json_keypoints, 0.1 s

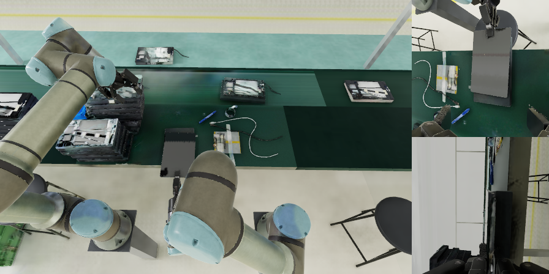R 235 84 26, 100 8 0, 0 0 -100, 9. L 417 240 336, -7 -51 -86, -4 86 -51, 87. Camera -172 -46 981, 54 0 -84, 1 -100 1
{"right": {"points": [115.2, 74.6, 26.7, 234.9, 84.1, 40.9, 234.8, 84.0, 12.1]}, "left": {"points": [425.3, 300.4, 438.7, 415.0, 285.7, 308.5, 419.8, 193.3, 362.7]}}

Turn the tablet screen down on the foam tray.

{"right": {"points": [115.3, 75.6, 48.8, 234.9, 84.8, 58.8, 234.9, 85.2, 38.8]}, "left": {"points": [425.3, 300.2, 438.9, 415.1, 285.8, 308.6, 419.9, 193.1, 362.8]}}
